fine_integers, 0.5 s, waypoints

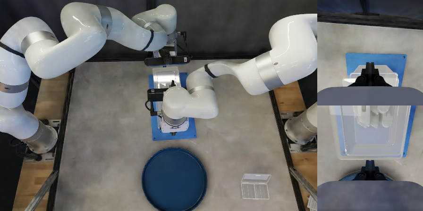R -13 0 93, 1 -1 -100, 6 -100 1, 0. L 307 20 94, 0 0 -100, 6 -100 0, 0. Camera -323 60 978, 43 -1 -90, -3 -100 -1
-1322,26,9261,31326,908,176,0,30680,2032,9382,31402,887,-45,0

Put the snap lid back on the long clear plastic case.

-1094,-504,9262,31327,881,201,0,30478,1405,9337,31410,829,-77,0
